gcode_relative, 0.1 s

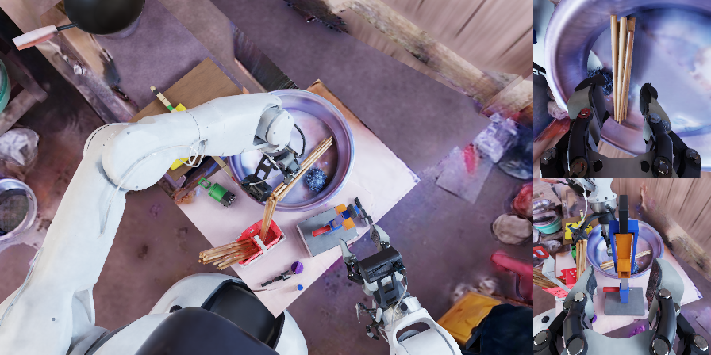R 397 -113 324, 56 79 -26, 82 -58 0, 62. L 489 94 101, -9 -29 -95, 14 95 -30, 38. Camera 236 -1 1176, 19 12 -97, 51 -86 0

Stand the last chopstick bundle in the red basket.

T1 G91 G1 X0.0 Y0.0 Z0.0 A0.0 B0.0 C0.0 S62.5
T2 G91 G1 X1.5 Y-2.0 Z-1.9 A0.2 B-0.7 C-0.2 S38.8
